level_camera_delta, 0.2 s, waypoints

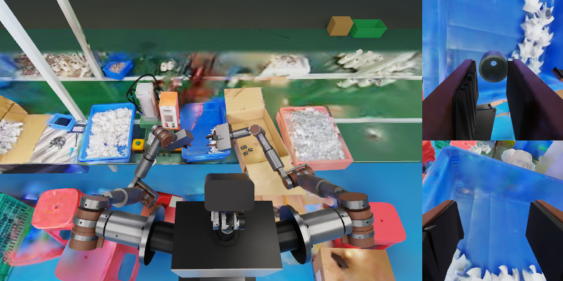R -8 1130 736, -86 51 7, -10 -31 95, 43. L -127 1116 703, 41 87 26, 86 -46 19, 19. Camera 1273, 0 84 55, 100 -1 0

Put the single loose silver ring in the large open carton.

R500500500500500500501 L550502515515518495493
